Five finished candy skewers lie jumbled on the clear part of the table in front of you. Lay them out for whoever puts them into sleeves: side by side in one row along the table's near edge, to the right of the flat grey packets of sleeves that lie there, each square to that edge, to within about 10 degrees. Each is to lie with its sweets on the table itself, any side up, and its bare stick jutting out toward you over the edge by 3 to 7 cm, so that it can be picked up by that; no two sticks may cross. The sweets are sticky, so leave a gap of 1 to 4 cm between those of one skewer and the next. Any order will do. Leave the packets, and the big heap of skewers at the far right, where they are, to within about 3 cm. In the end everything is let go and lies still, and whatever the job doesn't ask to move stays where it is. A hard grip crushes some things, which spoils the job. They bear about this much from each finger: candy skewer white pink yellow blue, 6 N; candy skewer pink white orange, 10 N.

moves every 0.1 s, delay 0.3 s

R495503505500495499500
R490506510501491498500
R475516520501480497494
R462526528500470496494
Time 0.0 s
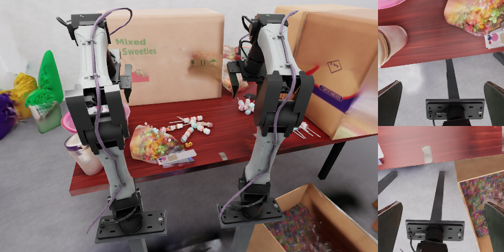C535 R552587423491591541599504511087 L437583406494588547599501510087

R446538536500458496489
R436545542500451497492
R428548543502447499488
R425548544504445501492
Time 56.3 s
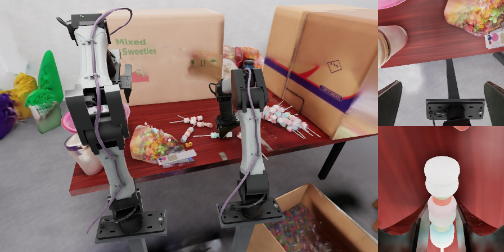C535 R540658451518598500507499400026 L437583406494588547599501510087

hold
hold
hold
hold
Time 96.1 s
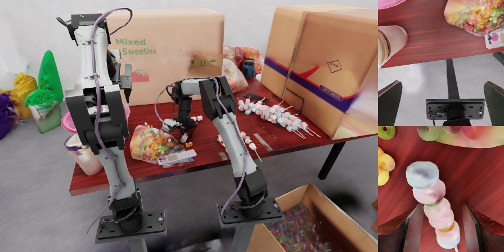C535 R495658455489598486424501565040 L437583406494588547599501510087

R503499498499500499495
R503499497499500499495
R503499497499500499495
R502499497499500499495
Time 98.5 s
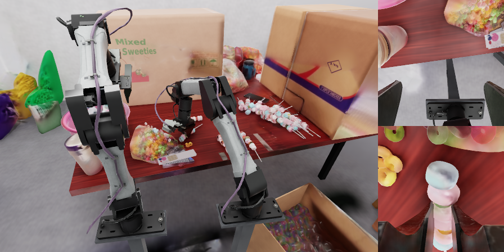C535 R495658453490598484423503564017 L437583406494588547599501510087

R495471510509500505500
R494478510507500504500
R495480510507500504500
R494480510507500504500
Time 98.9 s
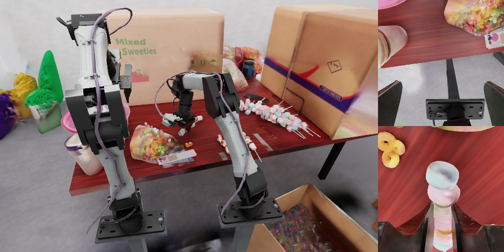C535 R495650454488599489423497564017 L437583406494588547599501510087

R494480511508500504500
R494480511508500504500
R494481511508500504500
R495484511507500504500
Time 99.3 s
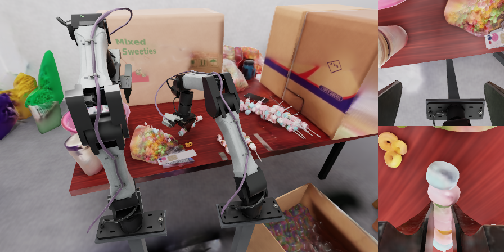C535 R495650453488599489423498564017 L437583406494588547599501510087

R495491509505500503500
R496498508503500502500
R496501507
R497501506
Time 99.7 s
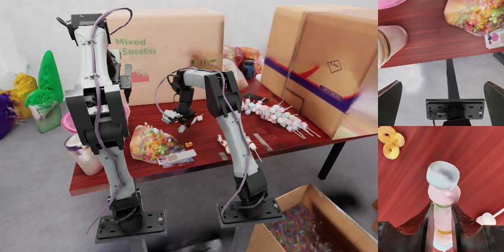C535 R495645454486599493424493564017 L437583406494588547599501510087

R497501504
R499503502
R500504500
R500504500
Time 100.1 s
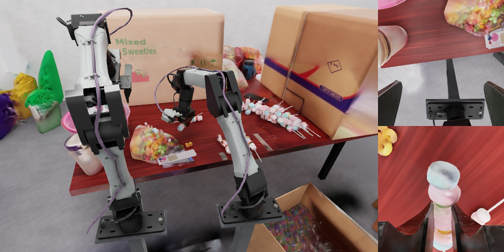C535 R494644456484599496424490564017 L437583406494588547599501510087

R500504499
R500504499
R501505499
R501505499
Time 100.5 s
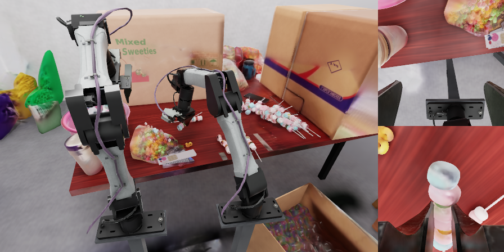C535 R494643457484599497424490564017 L437583406494588547599501510087

R501504499
R500504499
R501504499
R501504499
R501504499
R500503499
R500501499
R500500499
hold
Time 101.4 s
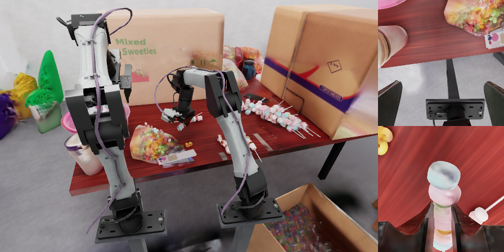C535 R494644457484599496424490564016 L437583406494588547599501510087

hold
R503495500501507500500
R505491500503514500500
R511489498503527501500
R515487495504538502500
R522484490505549503500
R525479490507557504500
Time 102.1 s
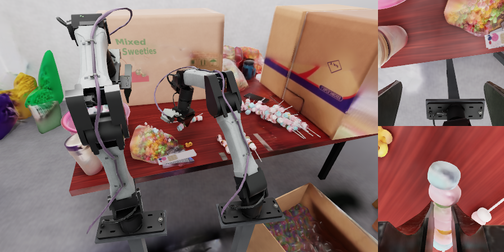C535 R494645457484599496427491568016 L437583406494588547599501510087

R527479490508561505500
R529483491507563506500
R530487491507564508500
R530489490507564509500
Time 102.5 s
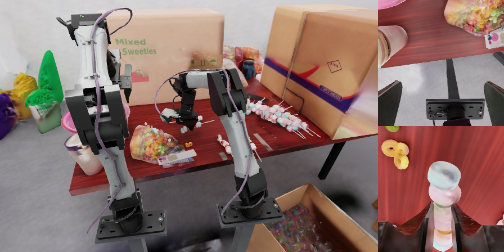C535 R502645451487599503468493594016 L437583406494588547599501510087

R529489490507564511500
R527487491508563512500
R526488492509562514500
R526490492509561514500
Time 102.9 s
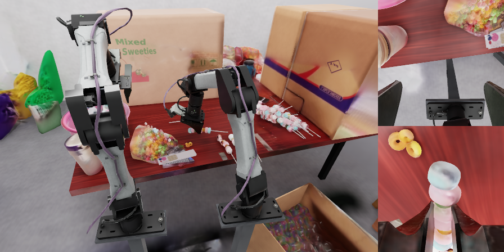C535 R512645445489599509519493598016 L437583406494588547599501510087

R526496490508558513500
R526502490506555512500
R522511490503544509500
R519517491501535507500
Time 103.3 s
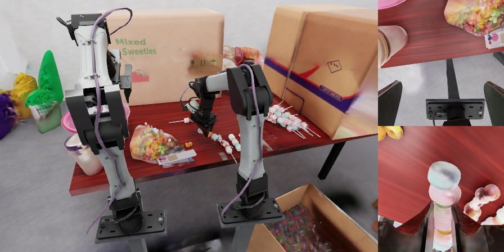C535 R522645439490598518570494571016 L437583406494588547599501510087

R512519494499523503500
R508520495498514501500
R504517498498508500500
R504520497497505499500
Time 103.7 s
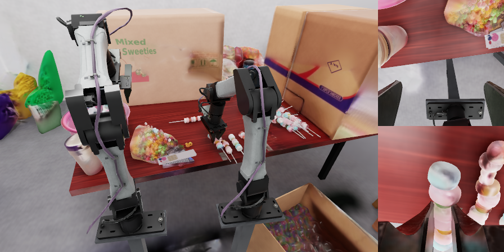C535 R530651433493598518593500538016 L437583406494588547599501510087

R505516496497504499500
R504511498499504500500
R504507499501504500500
R504505499501504500500
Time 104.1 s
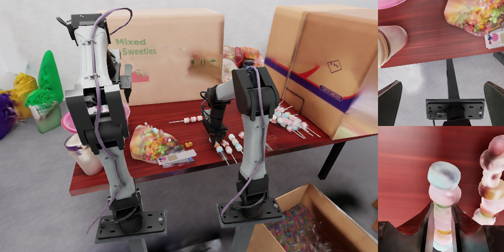C535 R531655432494599514595501532016 L437583406494588547599501510087

R504505499501504500500
R504505499501504500500
R504505499501504500500
R503504499501503500500
R502502500
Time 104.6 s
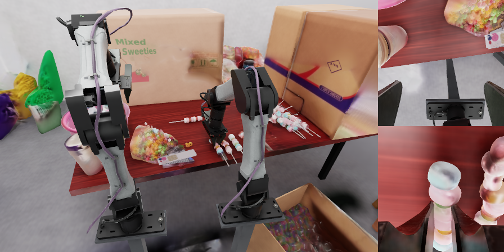C535 R531656432494599513595502531016 L437583406494588547599501510087

hold
hold
hold
hold
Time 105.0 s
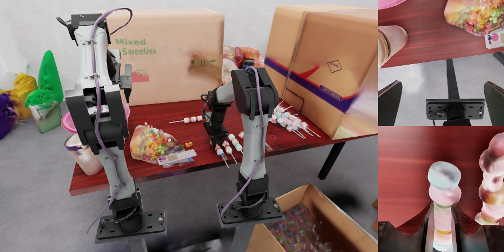C535 R532657431494599513596502529016 L437583406494588547599501510087

hold
hold
hold
hold
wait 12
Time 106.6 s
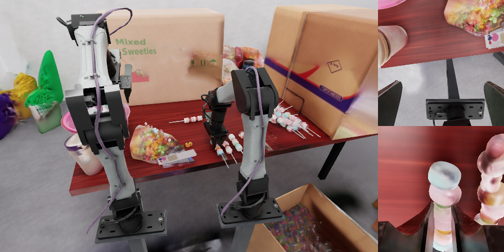C535 R532657431494599514596501528016 L437583406494588547599501510087

hold
R497500499
R494500499500499500500
R491499499
R489499499500498500500
R490500499
R492502499
R494502500500499500524
R495501499500499500524
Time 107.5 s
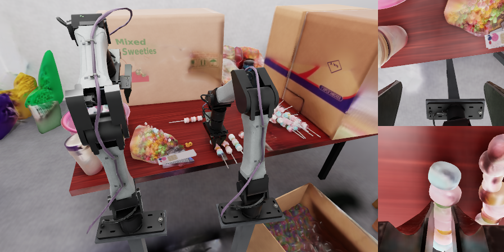C535 R531657431494599514596501529016 L437583406494588547599501510087

R495502499499499500516
R495502498
R495502499
R495501499
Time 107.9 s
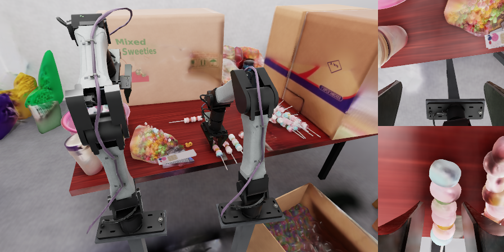C535 R530657431494599514596501530039 L437583406494588547599501510087

R496496501502500501500
R497490503504502501500
R494474510508507504500
R491460516512513507500
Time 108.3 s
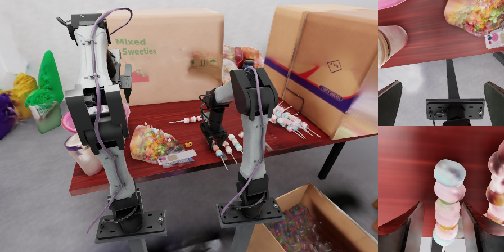C535 R529657431494599514595501531040 L437583406494588547599501510087

R483457530512526511500
R476459542509537514500
R467472556502550517500
R463489560495560520500
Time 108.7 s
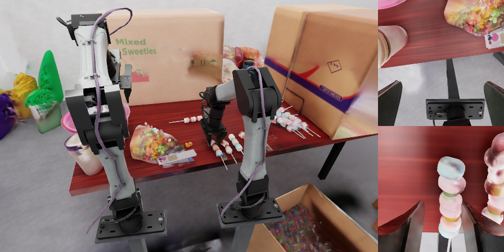C535 R528651433492597521597503523040 L437583406494588547599501510087

R461507561488566521500
R462513559485569522500
R462510560486568521500
R463507561487566521500
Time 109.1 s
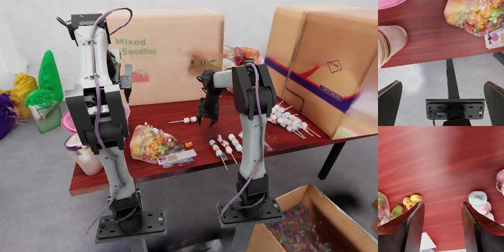C535 R517641452487593534595521479040 L437583406494588547599501510087

R469507554489557518500
R474510545489548515500
R482513530492532510500
R488514521494520506500
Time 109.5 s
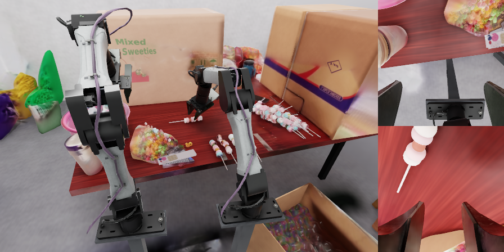C535 R504641473487593534558535426040 L437583406494588547599501510087

R496515506494511502500
R500514502495506500500
R502515498495504499500
R502514499496502498500
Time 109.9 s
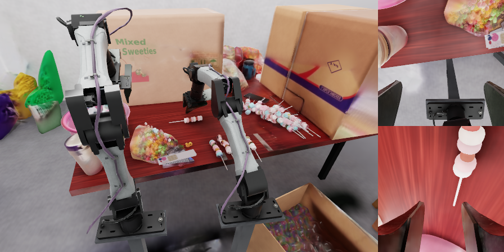C535 R496641485486592535527538412040 L437583406494588547599501510087

R501514500497501498500
R501514501497501498500
R501514499497501499500
R501510499
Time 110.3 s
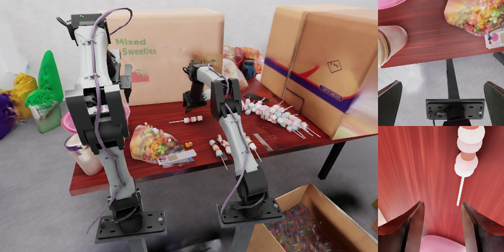C535 R496641485487593534524537410040 L437583406494588547599501510087

R500504499
R500502499
hold
hold
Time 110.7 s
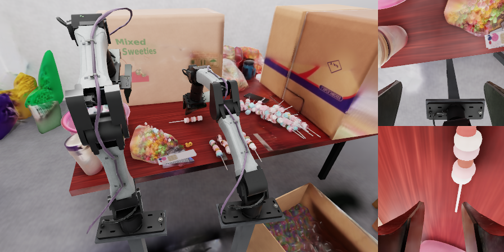C535 R496644486488594533523535409040 L437583406494588547599501510087

R500502499
R500502499
R501502499
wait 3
R500498500
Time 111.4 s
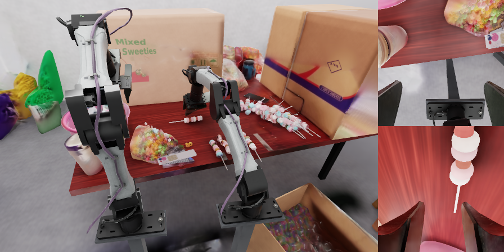C535 R496645485488594532523534409040 L437583406494588547599501510087

R500498500
R500497501
R499495502
R499495502
R499495502
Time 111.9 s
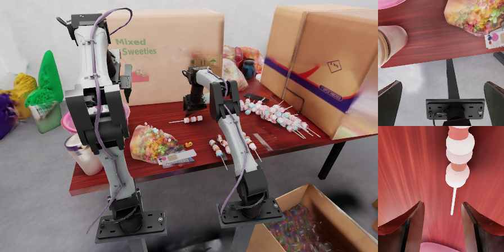C535 R497646485488595531523532408040 L437583406494588547599501510087

R499495502
R500497505502502501500
R500499507503505501500
R501506505501505500500
R502514502500504500500
R501520500498502499500
R501526499496501498500
R500522502497501499500
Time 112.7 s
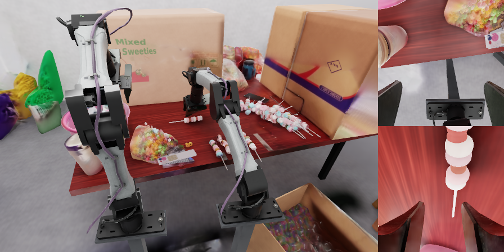C535 R497647485489595531521532408040 L437583406494588547599501510087

R500527501496501498500
R501526500496500498500
R500520501
R500512502
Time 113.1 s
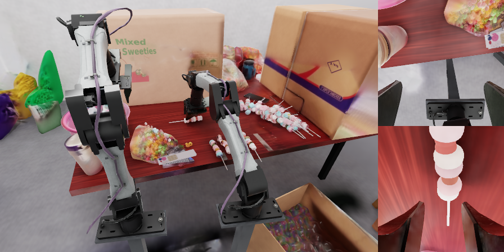C535 R497652484490596527520529406040 L437583406494588547599501510087

R500509502
R500508502
R500508502
R500508502
